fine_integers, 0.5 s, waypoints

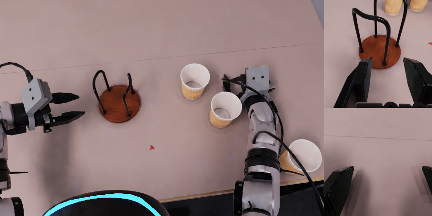R 416 -303 19, 93 -3 -36, -2 -100 5, 82. L 353 111 95, 25 -87 -42, -96 -28 2, 39. Camera 70 -41 678, 39 -6 -92, -14 -99 0
41612,-30293,1850,25489,268,17450,8180,35251,11072,9547,17754,-13090,11108,3895

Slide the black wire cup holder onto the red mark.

41611,-30294,1848,25490,266,17449,8180,36807,5334,7127,17848,-13209,11044,2069
